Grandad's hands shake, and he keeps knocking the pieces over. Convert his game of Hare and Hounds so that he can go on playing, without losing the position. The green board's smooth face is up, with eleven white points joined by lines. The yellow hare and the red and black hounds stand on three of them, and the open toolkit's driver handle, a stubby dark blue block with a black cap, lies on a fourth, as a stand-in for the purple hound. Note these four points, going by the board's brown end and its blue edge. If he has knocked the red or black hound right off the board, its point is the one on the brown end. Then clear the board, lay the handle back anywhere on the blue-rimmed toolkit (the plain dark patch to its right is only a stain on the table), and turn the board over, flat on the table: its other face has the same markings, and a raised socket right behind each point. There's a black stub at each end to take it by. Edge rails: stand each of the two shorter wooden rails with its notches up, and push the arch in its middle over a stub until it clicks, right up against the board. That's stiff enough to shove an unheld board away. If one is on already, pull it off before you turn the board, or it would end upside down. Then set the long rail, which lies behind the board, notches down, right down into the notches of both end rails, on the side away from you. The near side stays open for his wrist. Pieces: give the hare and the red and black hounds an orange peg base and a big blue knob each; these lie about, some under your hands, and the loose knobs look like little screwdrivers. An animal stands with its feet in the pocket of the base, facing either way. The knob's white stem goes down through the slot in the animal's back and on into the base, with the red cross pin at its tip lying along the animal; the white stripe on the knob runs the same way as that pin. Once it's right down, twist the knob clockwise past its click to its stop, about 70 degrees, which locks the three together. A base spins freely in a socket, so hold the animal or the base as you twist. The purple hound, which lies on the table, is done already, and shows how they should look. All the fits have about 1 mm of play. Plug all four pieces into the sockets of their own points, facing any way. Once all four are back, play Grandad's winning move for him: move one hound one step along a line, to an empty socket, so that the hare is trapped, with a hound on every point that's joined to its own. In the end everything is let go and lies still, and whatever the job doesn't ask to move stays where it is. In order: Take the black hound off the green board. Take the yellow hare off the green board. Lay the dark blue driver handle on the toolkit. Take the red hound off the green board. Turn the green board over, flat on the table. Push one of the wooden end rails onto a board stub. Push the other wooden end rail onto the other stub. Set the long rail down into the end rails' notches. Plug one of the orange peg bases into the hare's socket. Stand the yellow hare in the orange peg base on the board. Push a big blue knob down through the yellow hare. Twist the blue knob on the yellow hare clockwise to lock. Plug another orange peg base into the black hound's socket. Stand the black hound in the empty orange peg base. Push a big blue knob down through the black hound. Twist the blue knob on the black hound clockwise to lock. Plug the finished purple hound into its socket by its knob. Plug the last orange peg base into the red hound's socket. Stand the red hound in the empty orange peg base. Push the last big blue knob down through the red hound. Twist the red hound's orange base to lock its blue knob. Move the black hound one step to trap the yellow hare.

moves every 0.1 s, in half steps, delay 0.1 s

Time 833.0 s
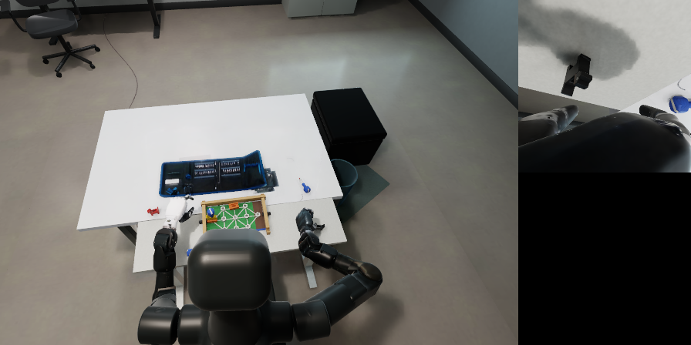C555 R565789384548581532443501582059e599752310 L429774395548566558495437577029e414789296

R530524483486556534500
R532520489487554538500
R528528495494536526500e481528491
R523536499496518512500e479540474
R507534495499506507500
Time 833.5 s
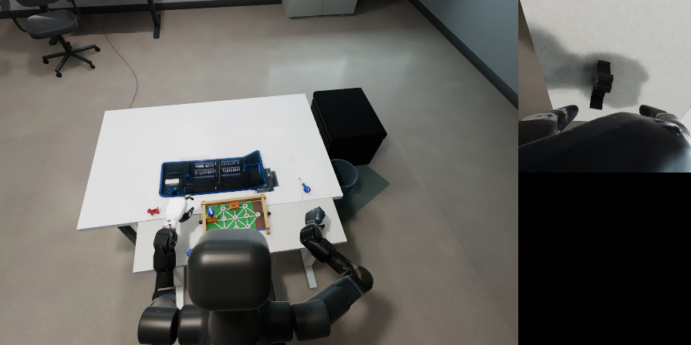C555 R574792383535593508479499598059e594760310 L429774395548566558495437577029e414789296

R499526487495502504500
R497510493
hold
hold
hold
R502518499500500500477
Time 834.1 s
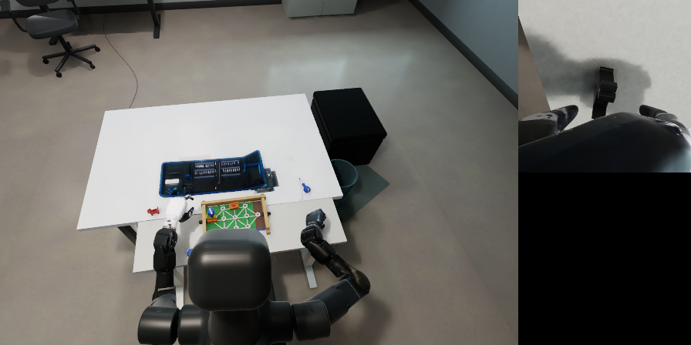C555 R574796382533594506481500598059e592764307 L429774395548566558495437577029e414789296

R507532501500500500477
R510542498497500499488
R509542496e472542473
R506534498e466546471
R497532493
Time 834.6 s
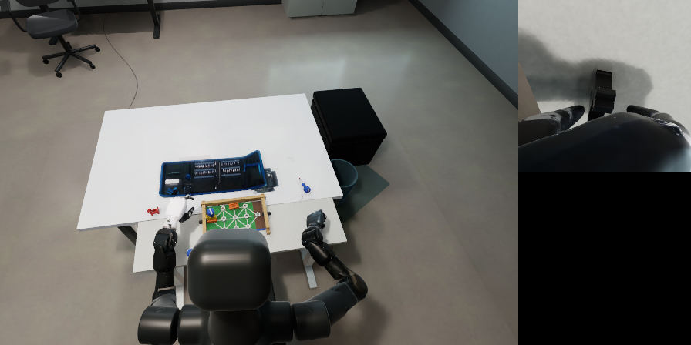C555 R576802383535593507480500598040e590767305 L429774395548566558495437577029e414789296

R495520493
R499506498
hold
hold
R502502499500500500469
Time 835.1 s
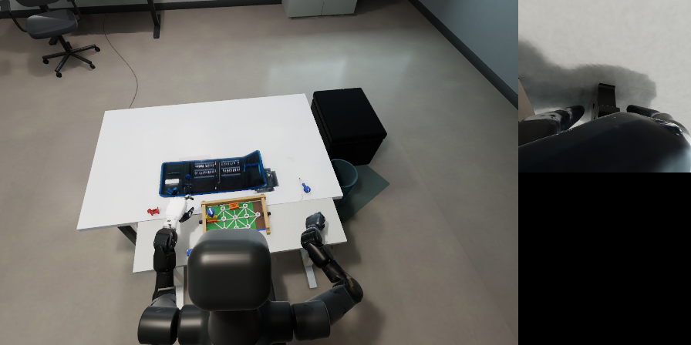C555 R575805382533594506480501598040e587771303 L429774395548566558495437577030e414789296

R502502499500500500469
R502500499500500500489
hold
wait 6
R492476501
R486450503503498501500
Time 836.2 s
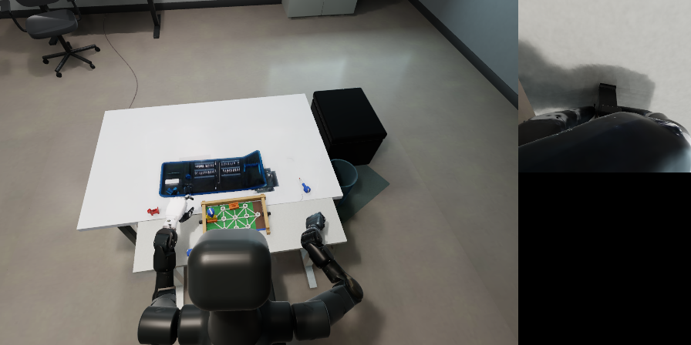C555 R575805382533594505480501598015e587771303 L429774395548566558495437577030e414789296

R442444517514480507500
R401448532523464514500e474520500
R376466534518462517500e453530511
R365480529510468520500
R363486530505472517500
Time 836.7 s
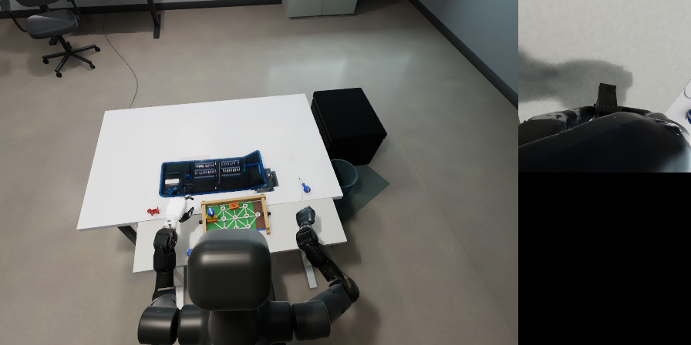C555 R558795386524595521461489592015e583772305 L429774395548566558495437577030e414789296

R362478537504474516500
R360478538503476514500
R360478538503476512500
R358480539502478510500
R357478537501478508500
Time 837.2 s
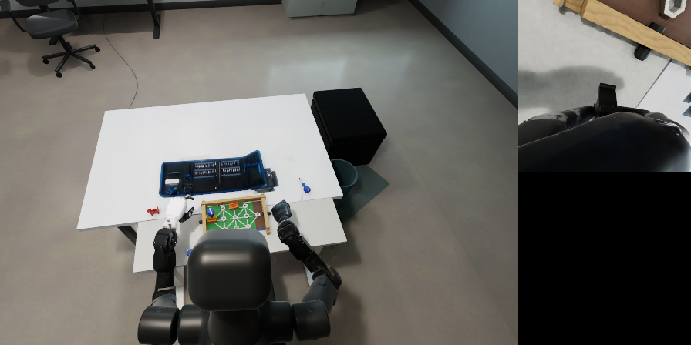C555 R528793394509596525446484582015e568775316 L429774395548566558495437577030e414789296

R355478538500480504500
R355478538501482502500
R353478537499482498500
R352478535500484494500
R353484537499490477500
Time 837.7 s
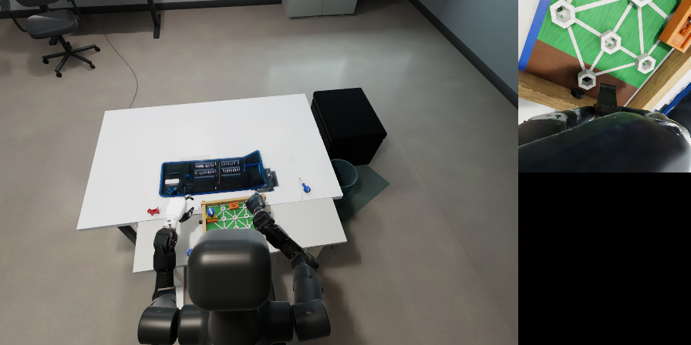C555 R498791402506597524435486575015e547771329 L429774395548566558495437577030e414789296

R350490534497496460500
R387506518497498471500
R422514506502498488500
R469514504
R494510500
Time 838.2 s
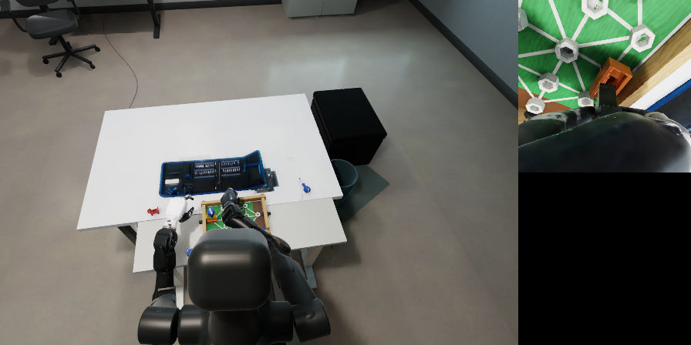C555 R475794407525594522432501573015e522761337 L429774395548566558495437577030e414789296

R496498502
R496496502
R496494502
R496494502
hold
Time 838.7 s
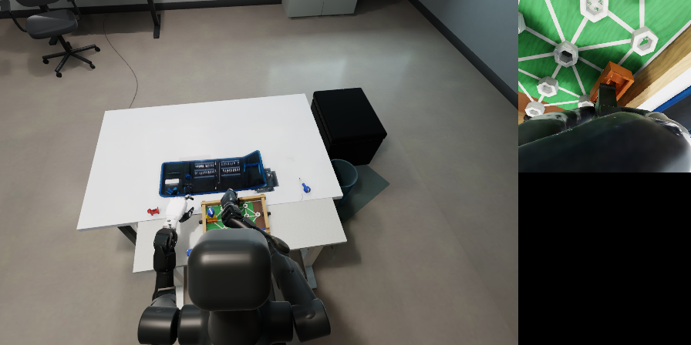C555 R475795407525594522432501574015e520761336 L429774395548566558495437577030e414789296

hold
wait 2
R498500501498508501500
R497500503498516501500
R494500502497520499500
R492498501500520500500
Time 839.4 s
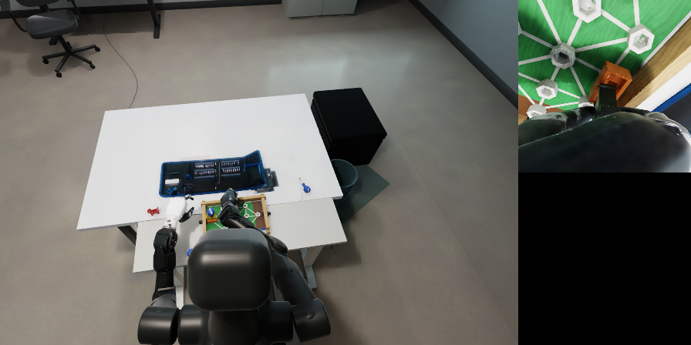C555 R475796408527594520438501578015e518760336 L429774395548566558495437577030e414789296

R489498500500518500500
R489500500498518501500
R491500499498512501500
R493496499
hold
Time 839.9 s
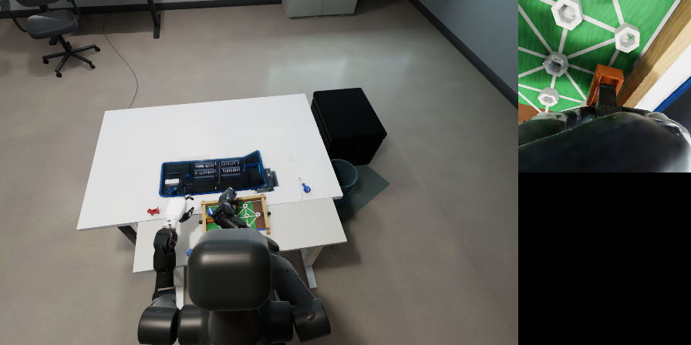C555 R473796408529594517448501586015e510757336 L429774395548566558495437577030e414789296

hold
hold
R503504497
R503508492
R501514493
R501518497
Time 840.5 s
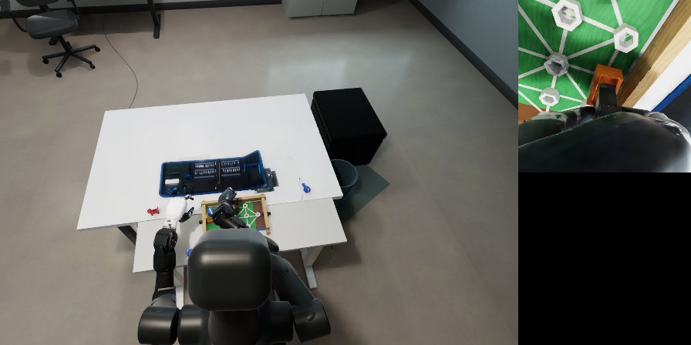C555 R473795408529594517449501586015e510757336 L429774395548566558495437577030e414789296

R500520500
R498514501
R497508497
R497504499
R497504499
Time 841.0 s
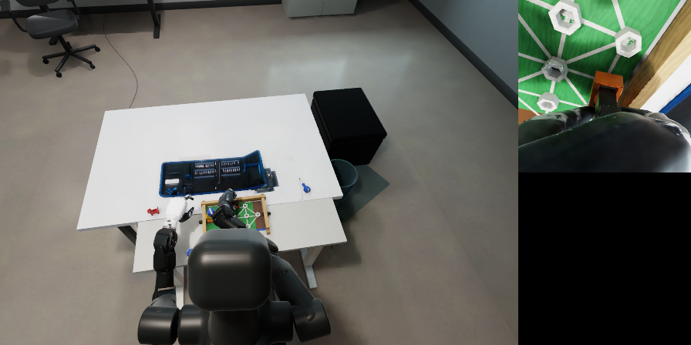C555 R473798408530594516449501586015e510757335 L429774395548566558495437577030e414789296

R499504498
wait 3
R500502500498492501500
R502500499498482501500
R502500499498468501500
R504500500499460498500
R507502501501458497500
R508502503502456499500
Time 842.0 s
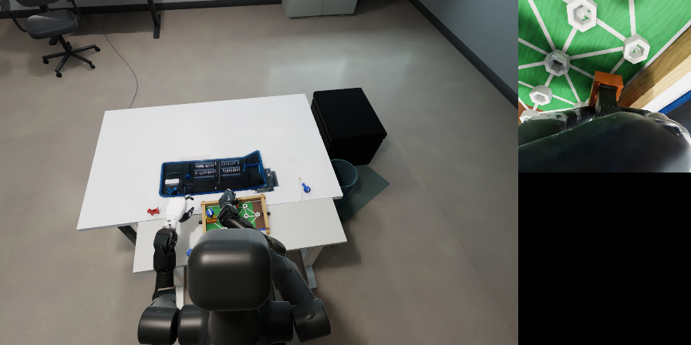C555 R472798408525594522431501572015e518760336 L429774395548566558495437577030e414789296

R510502503500456500500
R512502502499458498500
R510500503501458497500
R510500503501458497500
R510500503499456498500e559460532
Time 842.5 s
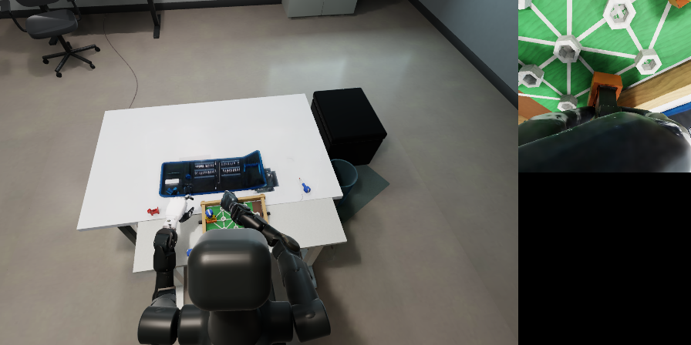C555 R472798408514594530409501541015e532760339 L429774395548566558495437577030e414789296

R508498503499456498500e554448536
R511496506502456495500
R514496507502458495500
R512498508502466495500
R512498508502474495500e513450527
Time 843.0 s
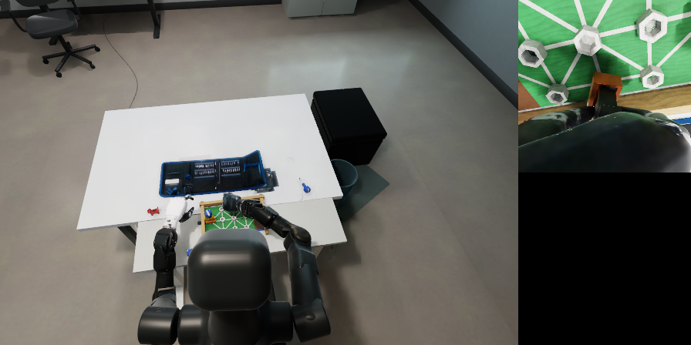C555 R472798407501595533400499505015e541752345 L429774395548566558495437577030e414789296

R509498507500488496500e508464519
R509496507502496495500
R507498506
R503500503
R503500503
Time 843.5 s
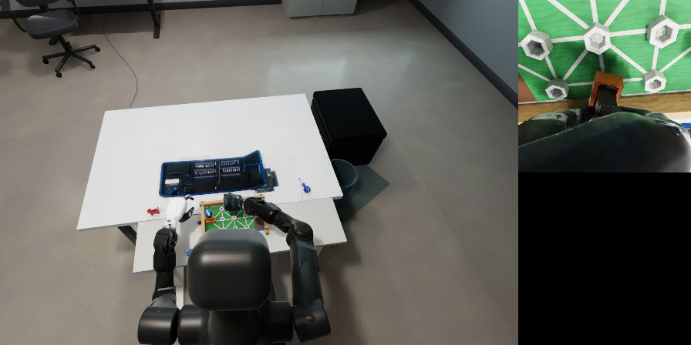C555 R472798407499594533400500496015e543747348 L429774395548566558495437577030e414789296

R504500500
R504502500
hold
R503500501500500500523
R503500501500500500523
R501500502500500500513
hold
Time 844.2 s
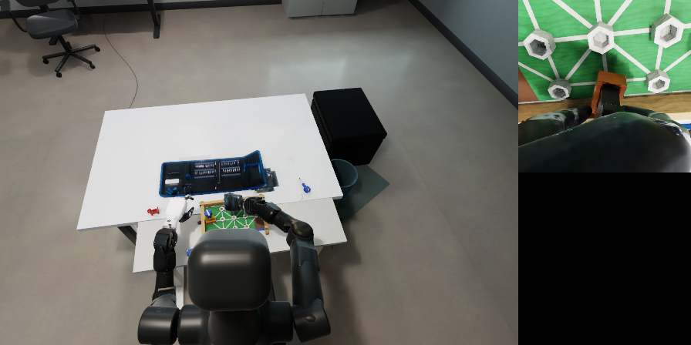C555 R473798408500594533400501496027e543746348 L429774395548566558495437577030e414789296

hold
hold
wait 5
R500472494 L506506489505502513527
R501446487 L513510479511504526527
R532418483505500513500 L518514471517510543515
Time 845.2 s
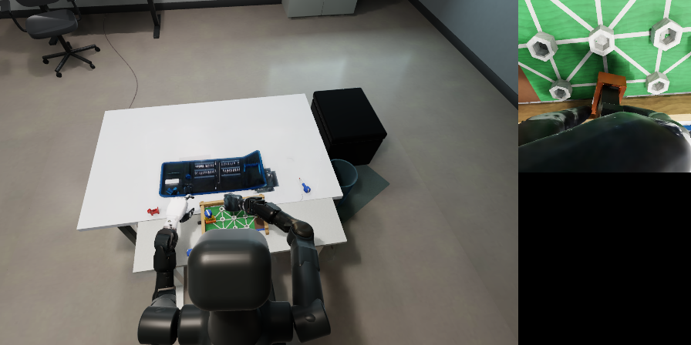C555 R473796406500595532400502496028e546746347 L430774394545567559499434576046e413789295

R567406485511500526500e623466493 L519518466524514553505
R611426491511512543500e657484466 L520520459525522555500e427486454
R640452494510522550500 L522524454522526554500e411476457
R651474490501530545500 L519526451524530557500
R650488482495534536500 L523526450523532556500
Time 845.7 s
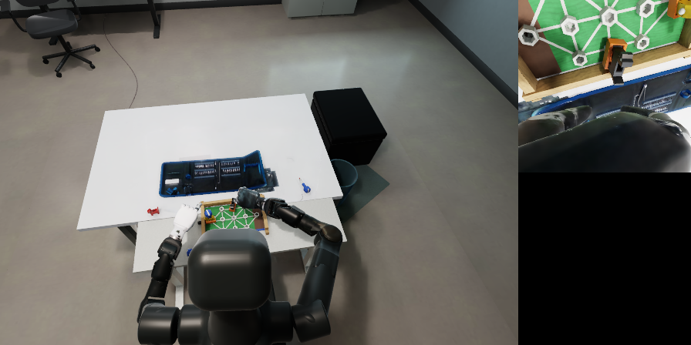C555 R488775403472587541405470499028e571744341 L436776386525568569541428556053e402787287

R646490481497534529500 L526526448521538550500e415454478
R641488481498534527500 L526524448522540547500e409444490
R644496482496536523500 L518524449522542549500
R643498480498538520500 L523520452521546545500
R642502478496538517500 L526520453519548542500e434434523
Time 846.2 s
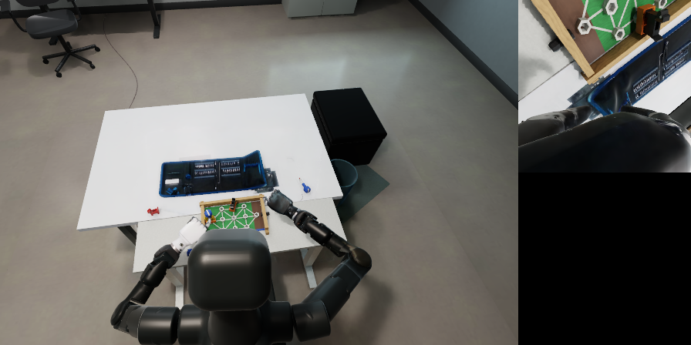C555 R519770399462578550419446523028e593748321 L443782374523562575581445521053e385777283

R640504477496538517500 L525516455521550541500e436428535
R641506479496538517500 L522518459521552541500
R638510478496538517500 L525516460520554537500
R638512478496540517500 L527516461518554534500e472438557
R637514476494542518500 L528514463519556531500e476434568
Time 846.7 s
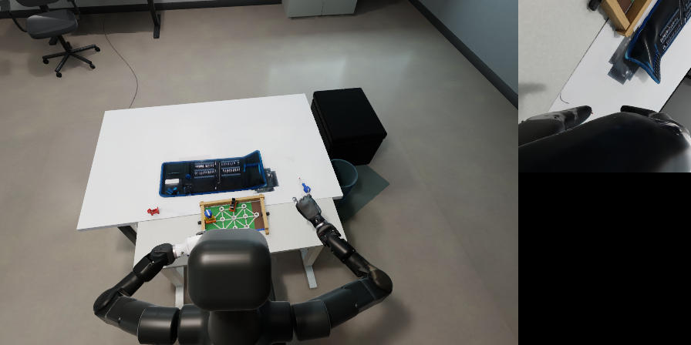C555 R550768396467572560440434546028e605748303 L451787361537559572593475473053e374764291

R635516477495542519500 L522510474517558532500
R634518478498542520500e506524426 L521508483515558531500
R634522478496542523500e497536430 L520504490516556533500
R633532476497546529500 L519504492514556533500e517432595
R609536477501544539500 L524504495512556534500e527426603
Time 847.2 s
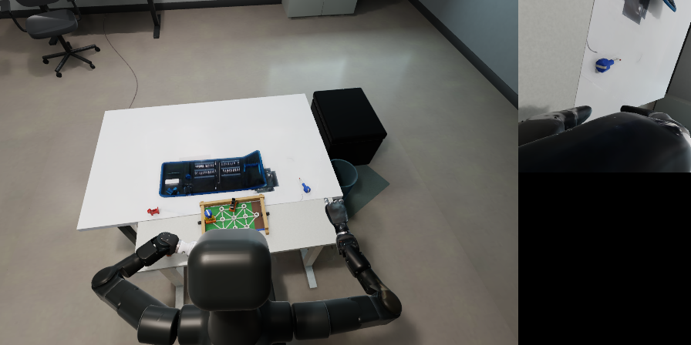C555 R581768393476567571472426561028e608752287 L456792353553564556571503429053e373753307

R589530481506546545500 L523506499514556540500
R569526485510544550500e442584470 L529514508511538526500
R556524488513540553500e427594480 L533524512507520512500
R547530487517538558500 L520522507502506506500e523480534
R543534489517536558500 L510508498e511468526
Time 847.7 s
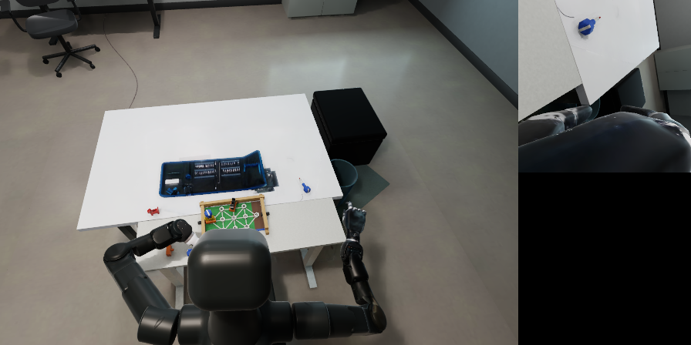C555 R601770390480550584524419554028e599766280 L461797352554573543543520412053e381743324

R534528493516528545500 L502496504
R524520496513518531500e438548508 L499494507
R512512497507508517500e458532504
R500508500502502510500 Le501486508
R496506502 Le501486508
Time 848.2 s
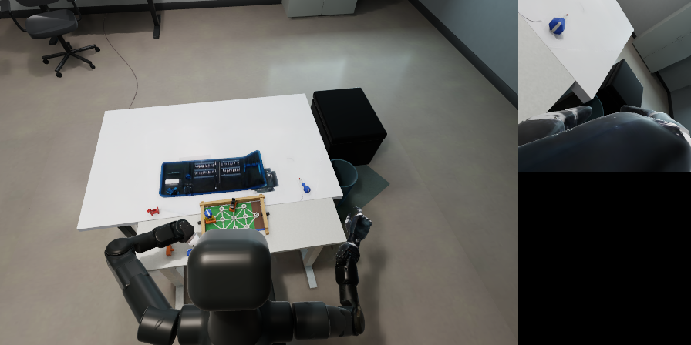C555 R608775389483536592554425539028e586778280 L462797352553573543542521412053e382740327

hold
hold
hold
hold
L507514506499502498500
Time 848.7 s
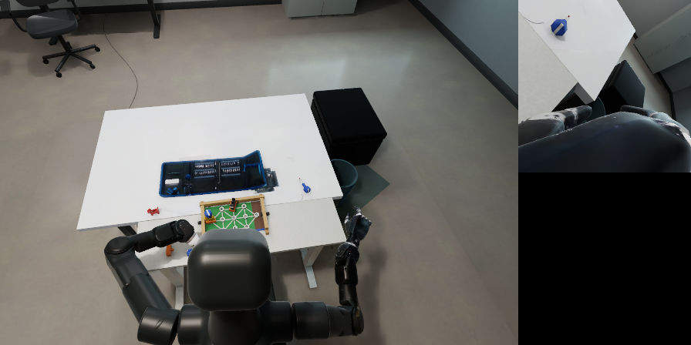C555 R607775389482536592554426539028e586778281 L462797352553573543542521412053e382739328

L513528512499504498500
L517536510500506500500
L519536505500508500500e534500529
L516528502498506501500e528490527
L510518504
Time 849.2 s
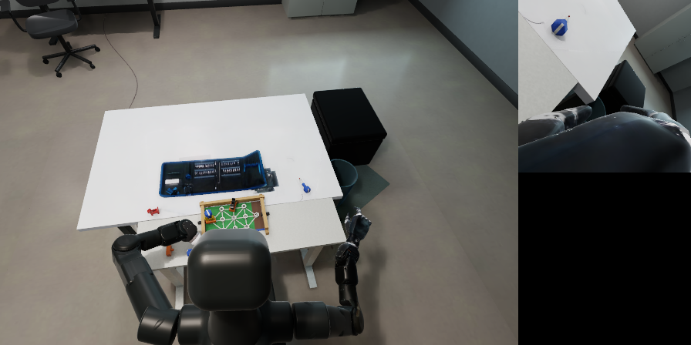C555 R607775389482536592555426540028e586778281 L464804355555573541540521411053e386741331

L509504507
L505500502
hold
hold
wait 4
L501500497500502500468
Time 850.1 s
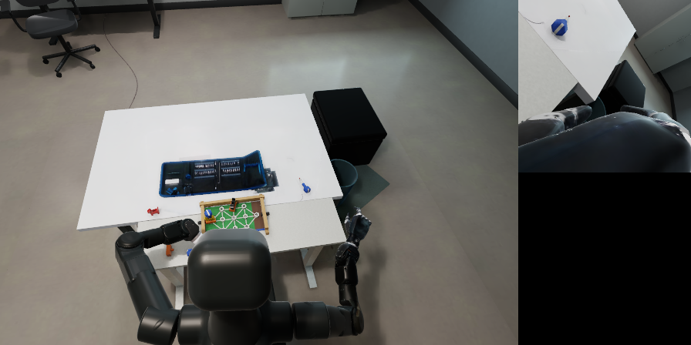C555 R607775389482536592555426540028e586778281 L465805356555573541539521410054e389740333

L502502499500502500468
L500500500500500500484
hold
hold
hold
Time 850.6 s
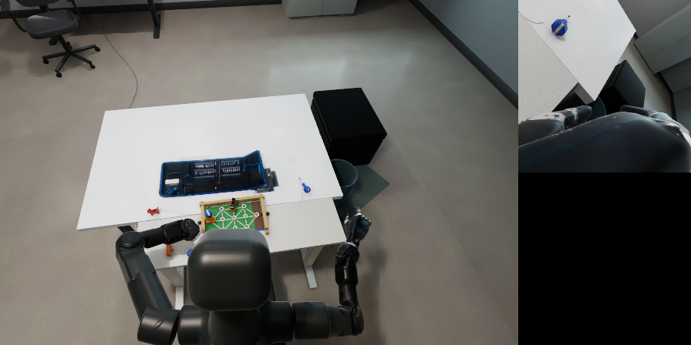C555 R607775389482536592555426540028e586778281 L466805356555572541539521410031e388740333

L500502500500500500506
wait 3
L500472504
L500446506501498497500
L499438524500474485500
L498444538498450475500e457488468
L492466533491438473500e457506457
L493476525488440475500
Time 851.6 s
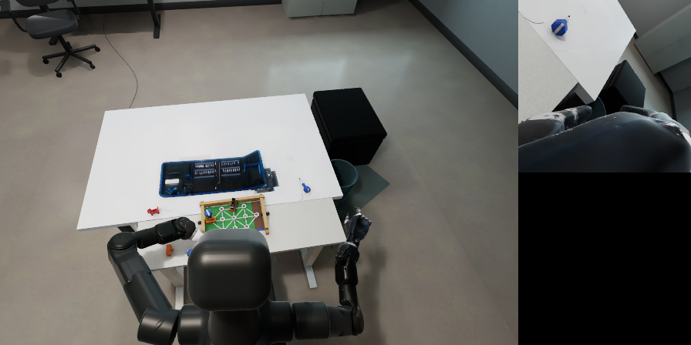C555 R607775389482536592555426540028e586778281 L467793361553567553560514421031e384737330

L494476528484440476500
L499470535481440475500
L500466543479442476500
L504464546477442475500
L506462552473444476500
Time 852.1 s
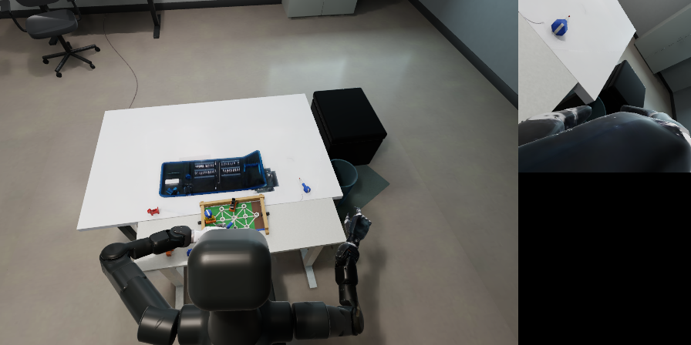C555 R607775389482536592555426540028e586778281 L466786371534567566593489464031e379741323

L510460552471446477500
L514454555470448480500
L516452556467450479500
L518450560464452480500
L519448561462452481500
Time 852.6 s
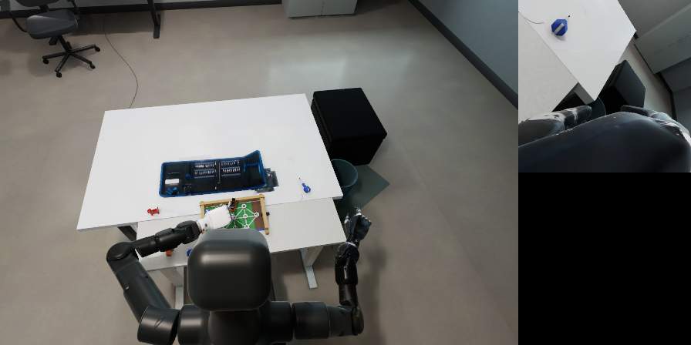C555 R607775389482536592555426540028e586778281 L467777385515582555594470518031e383744326

L521448561460456482500
L520450559456460483500
L519454553455462484500e565490547
L519456551454464482500e568492544
L521468535450466477500
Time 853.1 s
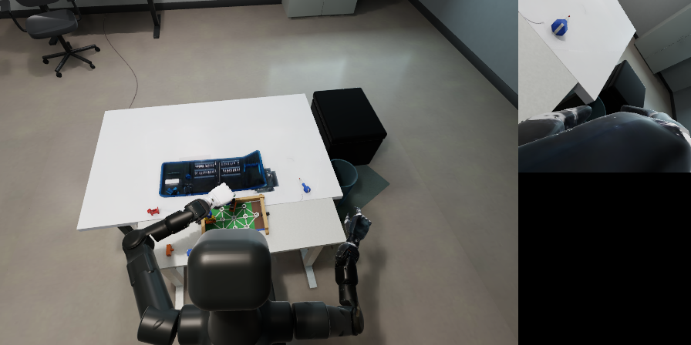C555 R607775389482536592555426540028e586778281 L469769397511597523574477563031e396741337

L514478529448468478500
L512478523447470476500
L509482522447468476500
L508484520449468476500e551488524
L510486520448470474500e550486523
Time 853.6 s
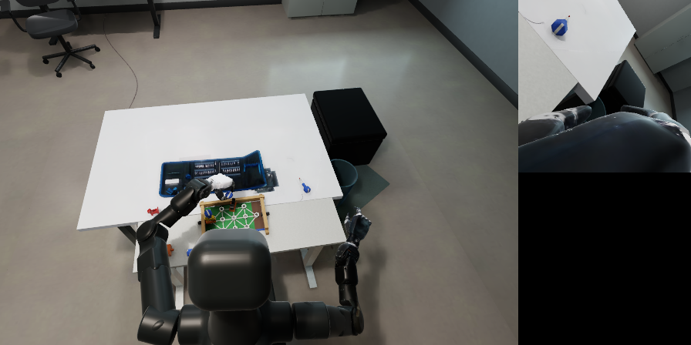C555 R607775389482536592555426540028e586778281 L470765403529594482550501587031e407738344

L513492516445470471500
L509494518446470473500
L509510516466480481500
L509526511485490489500
L510522503493498494500
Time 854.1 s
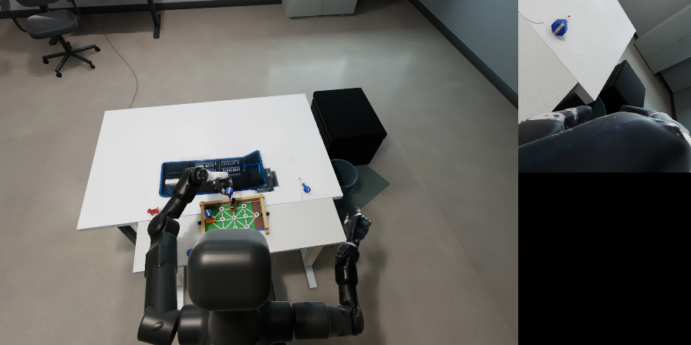C555 R607775389482536592555426540028e586778281 L471766407552574458532528590031e417735348

L506512500
L504500500
L504498500
L504498500
L504498500
hold
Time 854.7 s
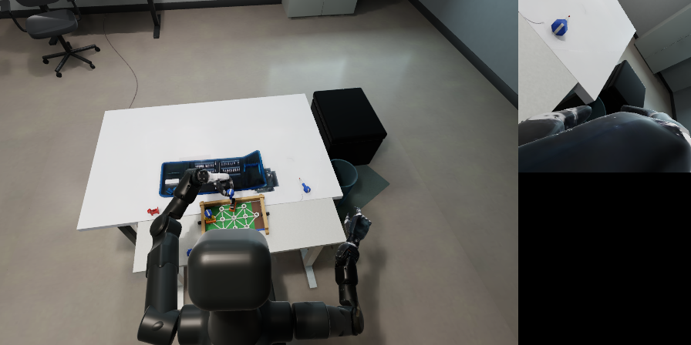C555 R607775389482536592555426540028e586778281 L471768407554572456532530590031e418736348

hold
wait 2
L500506504506500498500
L502512510509500496500
L500516506506500498500
L498520501
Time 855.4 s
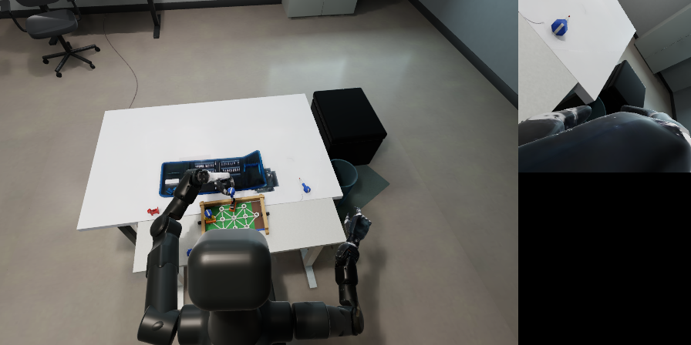C555 R607775389482536592555426540029e586778281 L472768408555573460533525591031e418737348

L497520499
L497522497
L496522495
L497516497
L497510499
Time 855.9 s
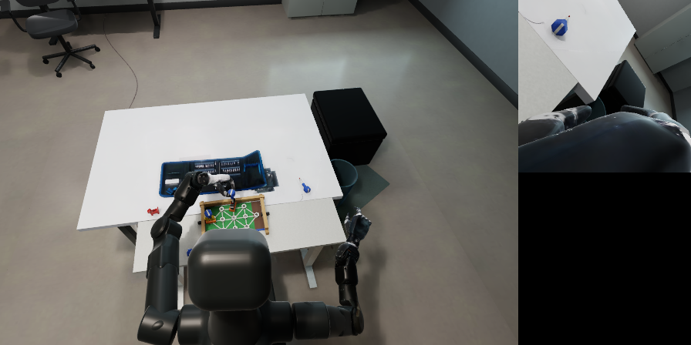C555 R607775389482536592555426540029e586778281 L472771408556572459533525591031e418739347

L497506499
L497504499e491496499
L496504500
L494502500
hold
